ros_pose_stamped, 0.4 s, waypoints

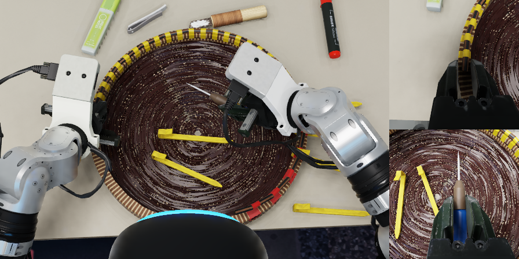R 344 -40 74, 34 72 -61, 89 -45 -3, 13. L 352 154 47, 73 -12 -68, -17 -99 0, 14. Camera -2 0 864, 36 1 -93, 1 -100 -1
right_pose: {position: {x: 0.3441, y: -0.0396, z: 0.0739}, orientation: {x: -0.765, y: -0.466, z: -0.371, w: 0.244}}
right_gripper: {position: 0.0135}
left_pose: {position: {x: 0.3516, y: 0.1535, z: 0.0467}, orientation: {x: 0.912, y: -0.079, z: 0.401, w: 0.033}}
left_gripper: {position: 0.0143}

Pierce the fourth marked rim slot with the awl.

right_pose: {position: {x: 0.3496, y: -0.0406, z: 0.0376}, orientation: {x: -0.793, y: -0.452, z: -0.350, w: 0.210}}
right_gripper: {position: 0.0000}
left_pose: {position: {x: 0.3516, y: 0.1536, z: 0.0467}, orientation: {x: 0.912, y: -0.078, z: 0.402, w: 0.033}}
left_gripper: {position: 0.0000}
